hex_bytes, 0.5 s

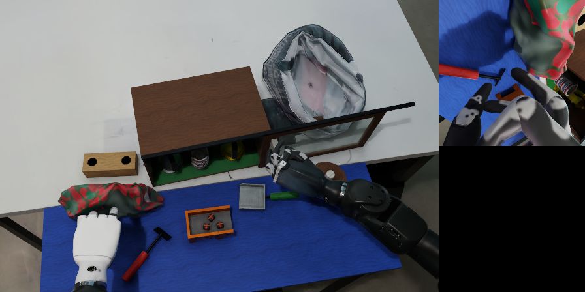R 131 804 413, -24 64 73, -95 -2 -30, 30, tips -75 86 152, -81 137 161, -83 101 130, -110 121 131, -97 103 84. L -222 841 245, 36 84 40, 6 -45 89, 53, tips 66 88 156, 70 158 161, 74 111 130, 101 133 132, 88 112 84. Camera 957, 0 89 46, 100 0 0

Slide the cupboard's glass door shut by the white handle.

7F37FE7F87FF8037FFA9180080080080080080080080080080080080080080080087E8138148CD975854530800800800800800800800800800800800800800800800
